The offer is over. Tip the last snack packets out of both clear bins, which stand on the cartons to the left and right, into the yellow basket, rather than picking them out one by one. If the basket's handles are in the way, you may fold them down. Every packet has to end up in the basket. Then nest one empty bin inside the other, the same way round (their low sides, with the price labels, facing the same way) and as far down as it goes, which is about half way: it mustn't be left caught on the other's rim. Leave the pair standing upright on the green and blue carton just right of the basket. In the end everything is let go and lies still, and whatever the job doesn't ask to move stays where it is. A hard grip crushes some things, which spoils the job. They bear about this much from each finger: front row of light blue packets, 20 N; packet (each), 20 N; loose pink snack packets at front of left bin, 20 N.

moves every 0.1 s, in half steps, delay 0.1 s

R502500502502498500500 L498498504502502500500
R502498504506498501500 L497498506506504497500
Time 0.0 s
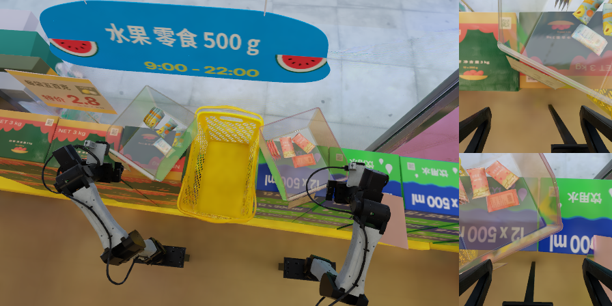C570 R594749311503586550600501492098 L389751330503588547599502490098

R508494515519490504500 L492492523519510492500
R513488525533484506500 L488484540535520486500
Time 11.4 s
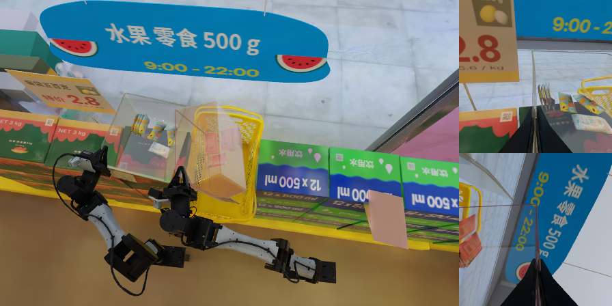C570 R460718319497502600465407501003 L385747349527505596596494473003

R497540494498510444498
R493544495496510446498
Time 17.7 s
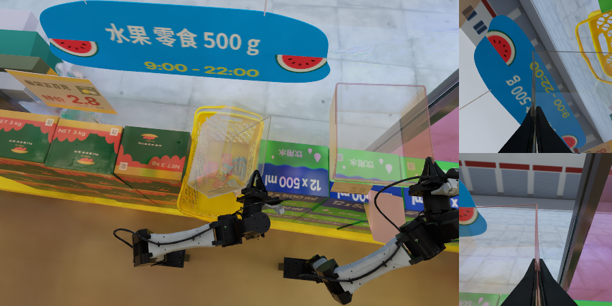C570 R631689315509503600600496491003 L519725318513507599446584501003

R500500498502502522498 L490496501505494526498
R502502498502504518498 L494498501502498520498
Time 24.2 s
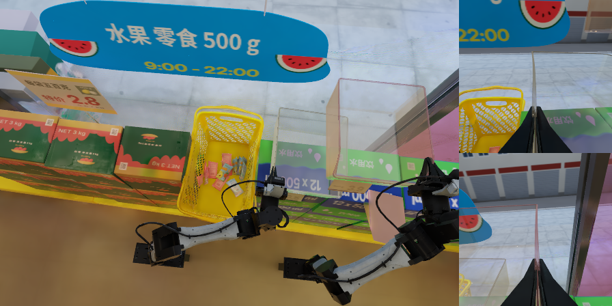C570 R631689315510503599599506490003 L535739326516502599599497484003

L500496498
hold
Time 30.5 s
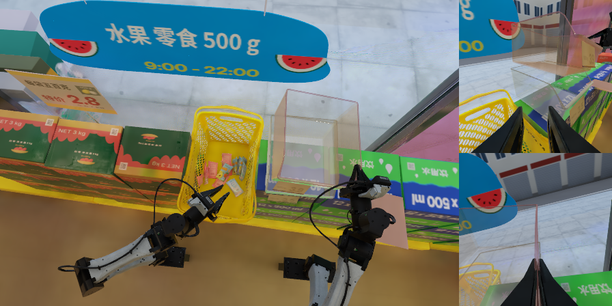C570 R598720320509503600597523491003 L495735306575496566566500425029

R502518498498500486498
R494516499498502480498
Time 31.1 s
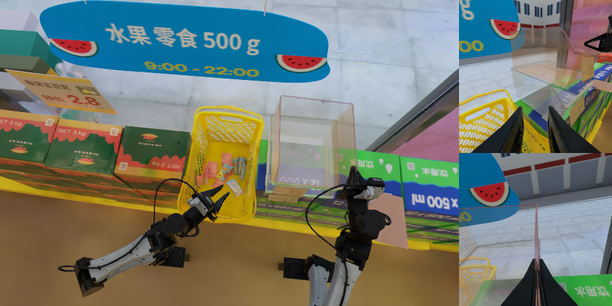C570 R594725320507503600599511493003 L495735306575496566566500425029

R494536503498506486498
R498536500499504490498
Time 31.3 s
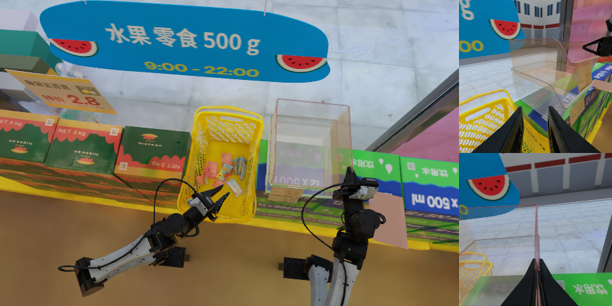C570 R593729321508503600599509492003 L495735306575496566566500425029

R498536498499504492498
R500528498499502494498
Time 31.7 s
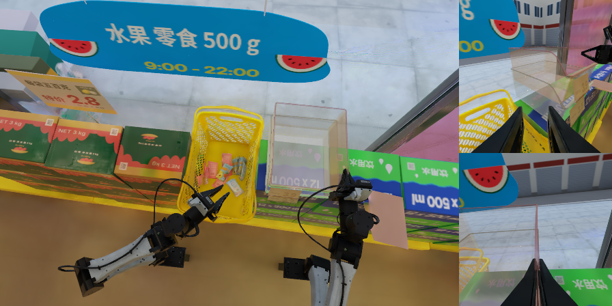C570 R592733320508502600599508491003 L495735306575496566566500425029

R502514500
R502514502496502496498
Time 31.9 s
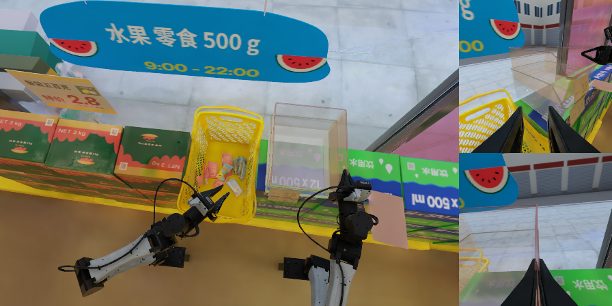C570 R592733320509502600599508491003 L495735306575496566566500425029

R502512502496502496498
R502512502496502496498
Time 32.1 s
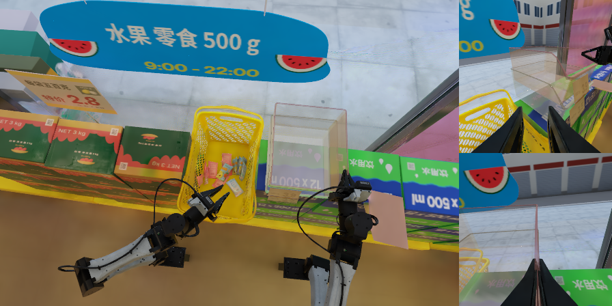C570 R592733320509502600599508491003 L495735306575496566566500425029

R502512502496500496498
R502512502496500496498
R502512502496500496498
R502510502
R502508502
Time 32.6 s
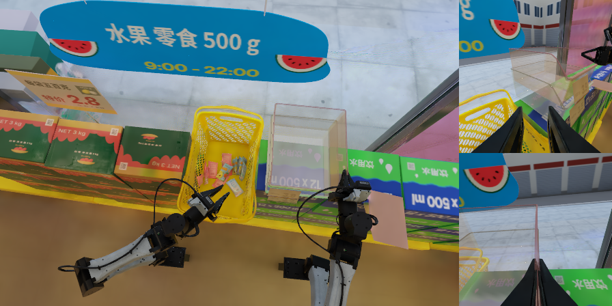C570 R592733320509502600599507491003 L495735306575496566566500425029

R502506502
R502506502
R502506502
R502506502
R500506502
R500506502
R500504502
R500504502
R500504502
R500504502
R502504502
R502504502
hold
R502502500498502498527
R502502500500502498527
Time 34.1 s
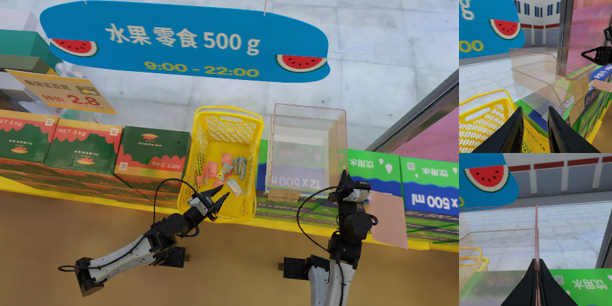C570 R592733320509502600599506491021 L495735306575496566566500425029

R500502500500500500517
hold
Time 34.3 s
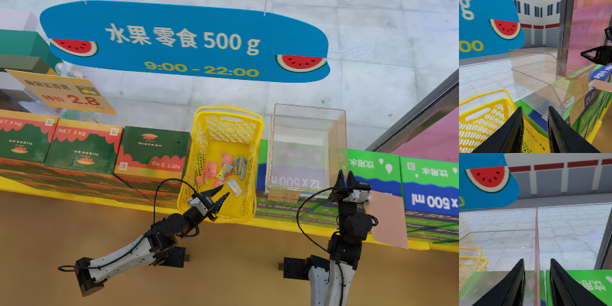C570 R592733320509501600599505491029 L495735306575496566566500425029

hold
hold
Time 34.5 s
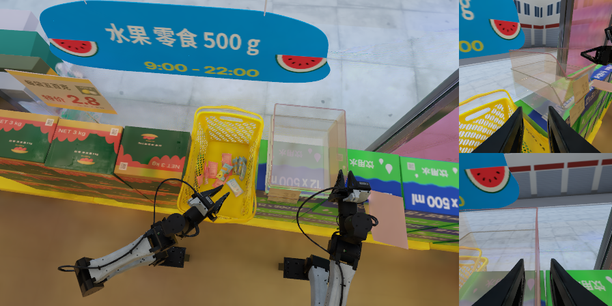C570 R592733320509502600599505491029 L495735306575496566566500425029

R500494498
R500486496
R497464474
R497438454
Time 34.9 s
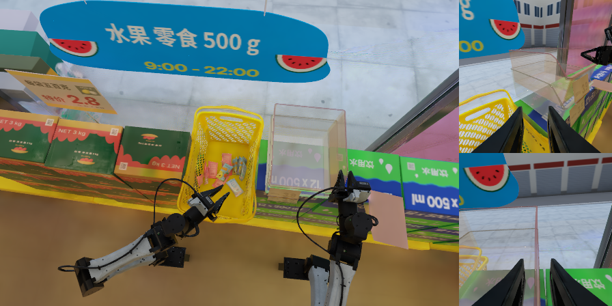C570 R593733319509505599599506490029 L495735306575496566566500425029

R492430430
R485428415508496497500
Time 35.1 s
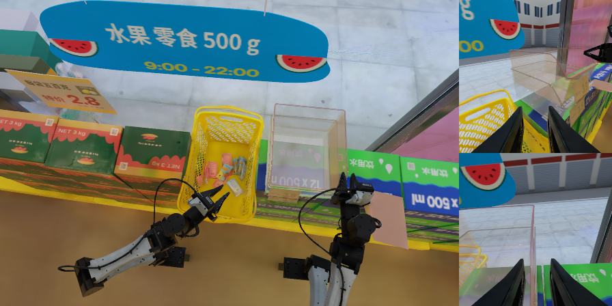C570 R594728314512506599599507488029 L495735306575496566566500425029

R479446420506494497500
R476460432506492497500
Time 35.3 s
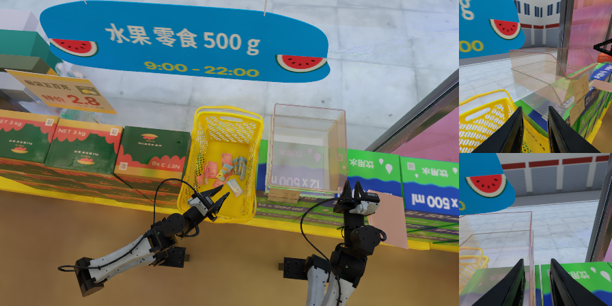C570 R593722304514503599599506486029 L495735306575496566566500425029

R479480460502490500500
R479488476502488500500
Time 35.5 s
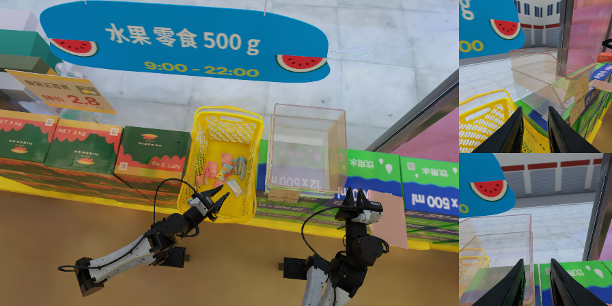C570 R593721301514503599599506486029 L495735306575496566566500425029

R479492490502488500500
R481494494502490500500
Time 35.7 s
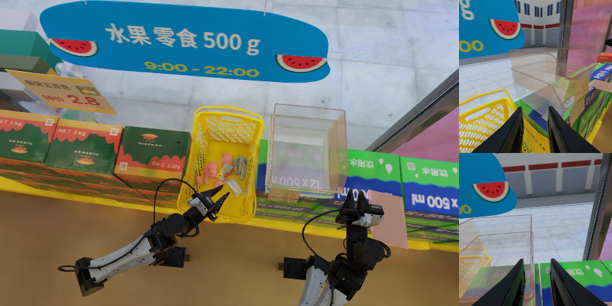C570 R592721300512502599599506488029 L495735306575496566566500425029

R486494498500492500500
R490496497
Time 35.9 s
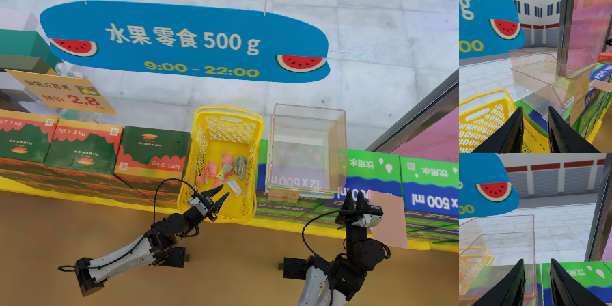C570 R592721300511502599599506489029 L495735306575496566566500425029

R492496497
R492496499
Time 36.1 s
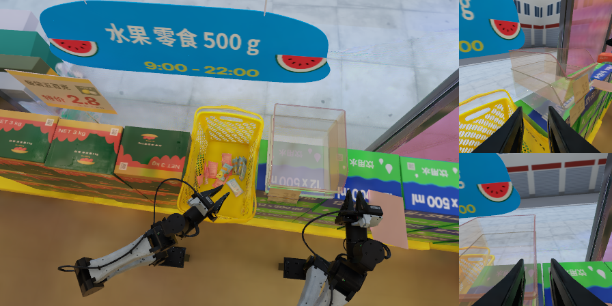C570 R591721300510502599599506490029 L495735306575496566566500425029

R494496499
R496496498
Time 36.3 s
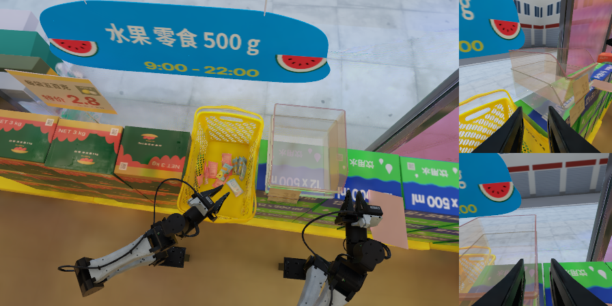C570 R591720300510502600599506490029 L495735306575496566566500425029

hold
hold
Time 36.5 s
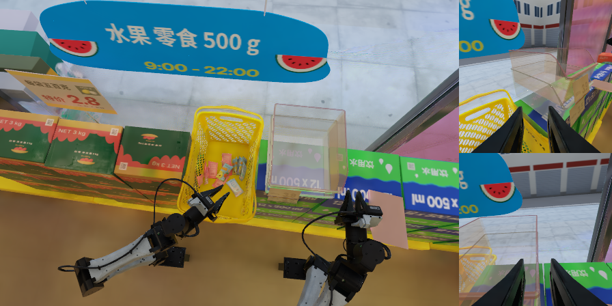C570 R591720300509502600599506491029 L495735306575496566566500425029

hold
hold
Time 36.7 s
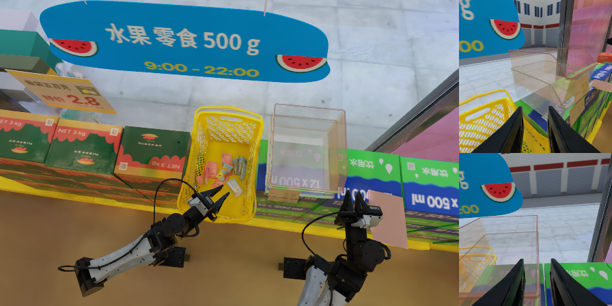C570 R591720300509502600599506491029 L495735306575496566566500425029

hold
hold
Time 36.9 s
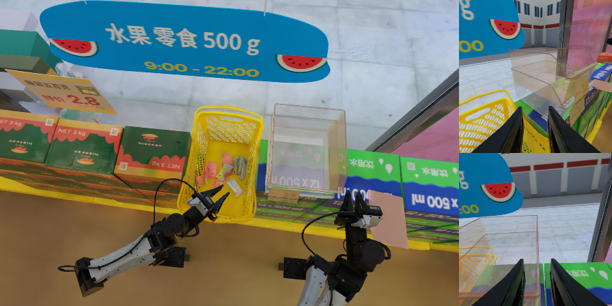C570 R591720300509502600599506491029 L495735306575496566566500425029

hold
hold
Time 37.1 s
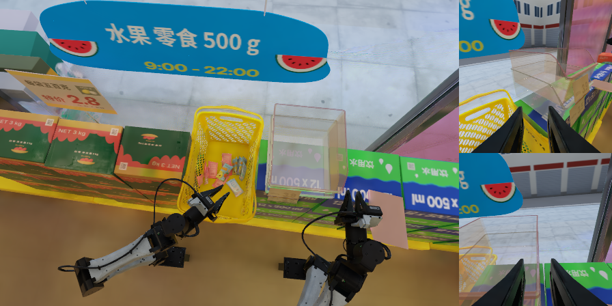C570 R591720300509502600599506491029 L495735306575496566566500425029

hold
hold
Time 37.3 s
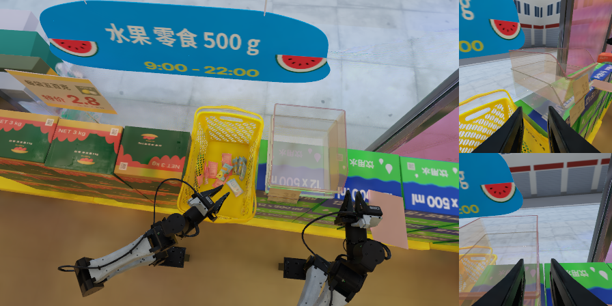C570 R591720300509502600599506491029 L495735306575496566566500425029

hold
hold
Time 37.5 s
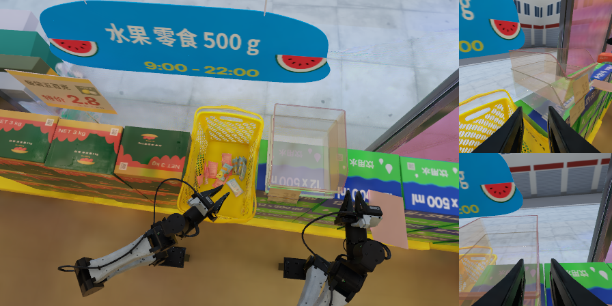C570 R591720300509502600599506491029 L495735306575496566566500425029

hold
hold
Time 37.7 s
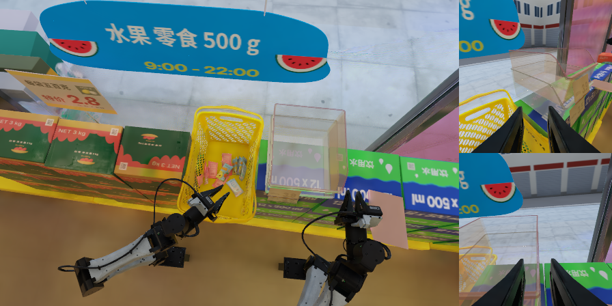C570 R591720300509502600599506491029 L495735306575496566566500425029

done
